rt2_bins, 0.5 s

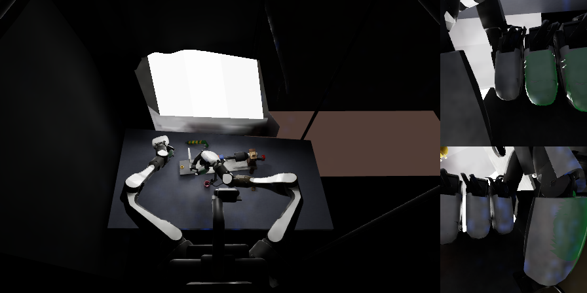R 430 152 134, -12 96 -25, -99 -12 0, 15, tips 30 94 69, 32 53 72, 19 75 5, 35 73 -7, 50 72 -24. L 582 317 41, 34 -54 -77, 85 53 0, 18, tips 39 -100 65, 37 -55 68, 19 -76 8, 34 -74 -5, 46 -74 -24. Camera -182 24 1294, 54 -1 -84, 0 -100 1

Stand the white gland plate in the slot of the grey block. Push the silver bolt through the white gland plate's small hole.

0 127 129 123 128 128 128 255 128 128 128 128 128 128 128 128 128 128 128 128 128 128 128 128 128 128 128 128 128 255 128 128 128 128 128 128 128 128 128 128 128 128 128 128 128
